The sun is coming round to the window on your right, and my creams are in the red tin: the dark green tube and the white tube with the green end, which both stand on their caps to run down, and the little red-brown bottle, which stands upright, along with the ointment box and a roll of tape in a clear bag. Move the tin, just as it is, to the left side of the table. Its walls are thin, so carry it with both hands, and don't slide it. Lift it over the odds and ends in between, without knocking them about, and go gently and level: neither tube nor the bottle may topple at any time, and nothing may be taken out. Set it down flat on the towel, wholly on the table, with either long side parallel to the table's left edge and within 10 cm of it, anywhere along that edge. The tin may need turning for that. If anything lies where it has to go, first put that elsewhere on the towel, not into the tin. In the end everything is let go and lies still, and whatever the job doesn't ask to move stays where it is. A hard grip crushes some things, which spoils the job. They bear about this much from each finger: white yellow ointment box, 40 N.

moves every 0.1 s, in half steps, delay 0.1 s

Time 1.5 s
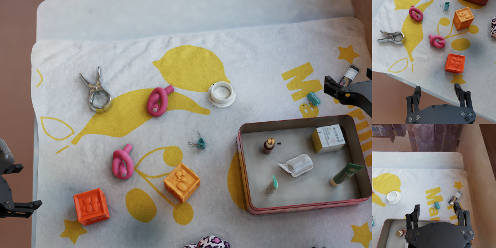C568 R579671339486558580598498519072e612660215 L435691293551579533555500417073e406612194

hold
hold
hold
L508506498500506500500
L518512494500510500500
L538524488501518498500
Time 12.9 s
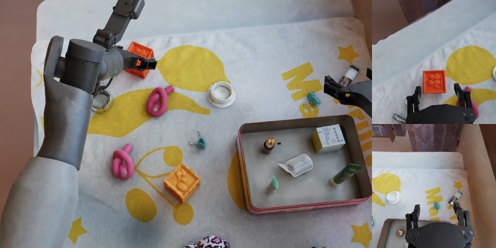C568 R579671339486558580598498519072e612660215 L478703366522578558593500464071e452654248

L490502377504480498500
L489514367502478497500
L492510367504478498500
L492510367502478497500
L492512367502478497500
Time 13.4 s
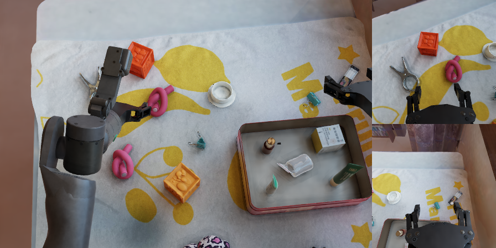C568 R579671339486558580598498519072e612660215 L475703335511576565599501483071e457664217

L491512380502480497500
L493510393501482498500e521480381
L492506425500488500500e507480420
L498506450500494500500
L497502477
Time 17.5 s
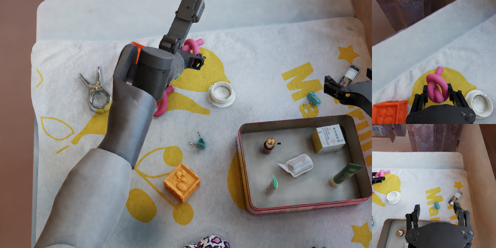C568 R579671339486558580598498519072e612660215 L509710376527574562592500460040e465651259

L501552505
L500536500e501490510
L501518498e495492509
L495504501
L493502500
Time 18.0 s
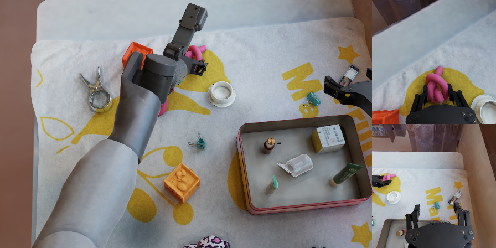C568 R579671339486558580598498519072e612660215 L510719377528574561591499459040e468648263

L495502501
L497502501
hold
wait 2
R495502497 L497500501500500500520
R489504491 L497498501500500500520
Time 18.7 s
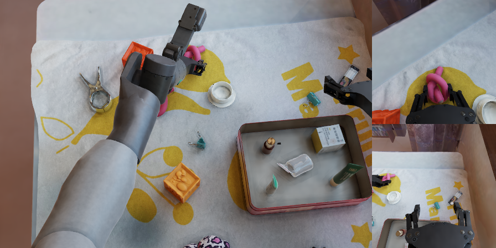C568 R579671339486559580598498519072e612660215 L510719377528574561591500459041e468648263

R474508482497496501495 L498496499500500500529
R463510473497494501495e506496487 L498494499500500500516
R449514464497494501490e503496480 L498484499500500500508
R442518457496494500492 L498476499
R433518452495492501488 L501452498
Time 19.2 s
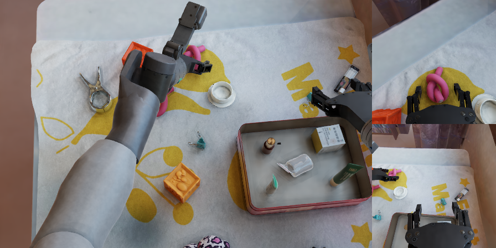C568 R571673334483560578598498522064e612659212 L510717377527574561591500459070e466648263

R432518450495492501492 L505432496500504500500
R435520449495492501489e498498480 L524428487501516498495e464492502
R437518450495492501492e502496485 L539432475501524498495
R445516455494490499490 L557452460502536501489
R449514457492490498493 L578466449502546501491
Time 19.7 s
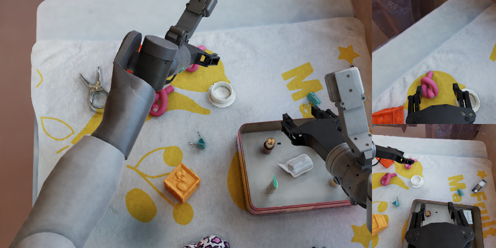C568 R556677322478563574596499528047e609660207 L516702373536574557585499448065e460647263

R458510458490492497492 L581480444501550503486
R459508459489492498494 L582480442502552501490
R463508461489492498492 L579482443502552501486
R463508461489492495495e502502513 L582482442502552501490
R465506462489494495493e523498531 L581482444501552503486
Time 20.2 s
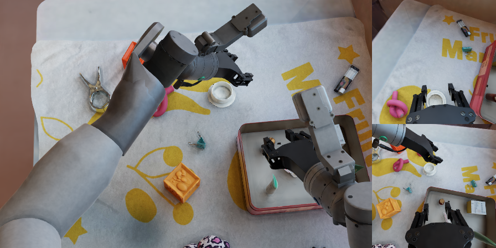C568 R546680311475571566594500535035e605660206 L538697357558574535553499415044e457641268

R469502467491492495495 L584482443501552503490
R473502474495492497494 L575484450502546501488
R477502479495494497500 L566486456502540501492
R484502483497496498500 L545492469502526501493
R491500492 L530492481502518501500
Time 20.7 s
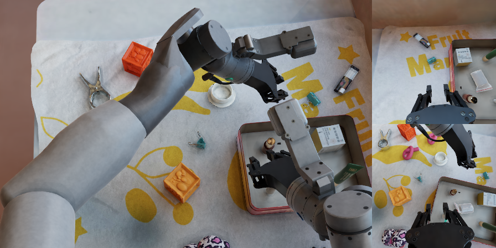C568 R539682304474576559592500540026e609660212 L557693344566574510515500401026e462633275

R496500495 L512498491500508500500
Re511498513 L505498499
Re511498513
hold
hold
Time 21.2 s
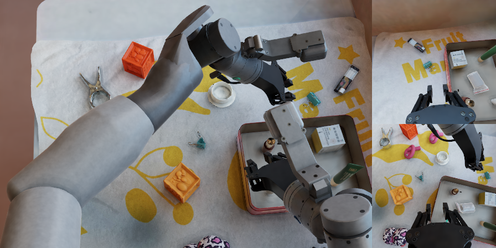C568 R538682303474576559592500540026e610660214 L559693342567574507510500400024e465632276

hold
R501506498498504499500 L505502496
R499512495498508499500 L509504494
R493526484499516502500e500500488 L520508486
R493538477499522502500e496498479 L528512482
R494554471497524498500 L537518473
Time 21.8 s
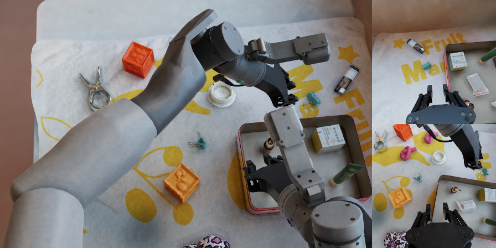C568 R538684302480576562595500531026e609660212 L562694341567574507511500401024e466633275

R492560467496526500500 L539522470
R490558470497522501500 L538520472
R493552477497518501500e464500455 L533516476
R496538484497512501500e461500456 L522512483
R495528485496508502500 L514510488
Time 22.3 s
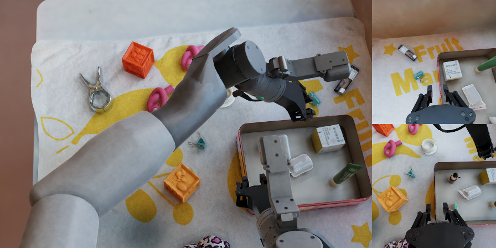C568 R538696297493576565599499512026e604661204 L570698335567574507510500401024e470636274

R500514493 L506506494
R499506497e489500491 L502504497e500492504
R497502498e491500492 Le499492506
R499504497 L496500502
R501504498 L495500504
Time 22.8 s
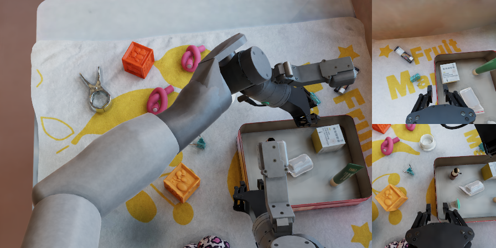C568 R537699296494576565600500510026e601660200 L572699333567574506510500401024e471636274

L496500502
hold
hold
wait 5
R499508502498500499488 L500506500499500502490
R498514503497500501488 L500514500499500502490
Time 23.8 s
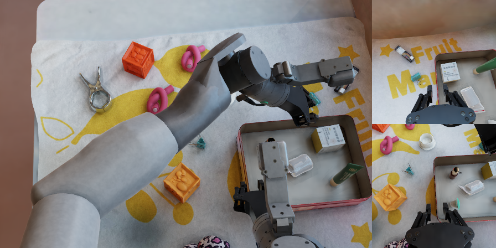C568 R537700296494577564600500509022e600660200 L571699334567574507510500401020e471636274

R500528504498500499493 L503530499500500500493
R501538505e495498492 L504540498
R501542503e498498492 L501548494
R501542498 L501544494
R503530499 L503534495
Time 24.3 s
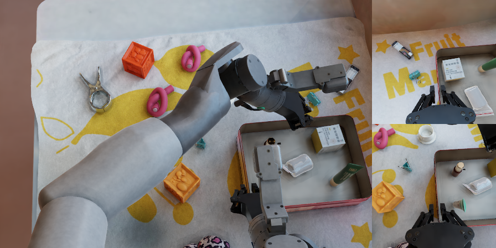C568 R537708296494577563600500509015e600660200 L571707334567574507510500401014e473637273

R503520499 L502524497
R502508501 L502512497
R499504502 L502508497
L505506496
L503504495
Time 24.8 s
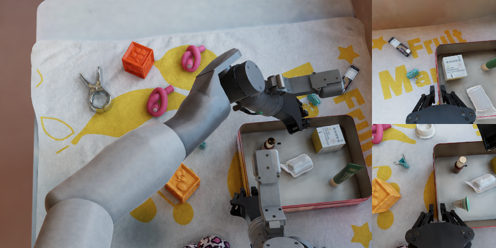C568 R537712296495578563600499509015e600660200 L571711334566574507510500401014e475638273

R499498502502500501492 L503502495500502500492e500492504
R499496502502500501492 L502500497500502500492e499492506
hold
hold
R500498500500500500496 L499500502500498500496
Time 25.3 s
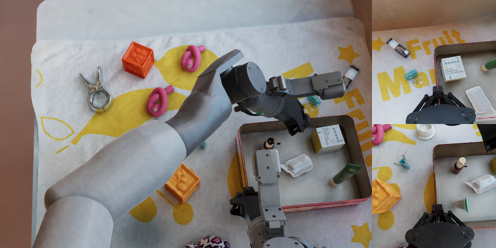C568 R537711296494577563600500509004e600660200 L572711333567574506509500400003e475637273

hold
hold
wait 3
R500496500 L500498500
R500494500 L500494500
R502484501 L500486500
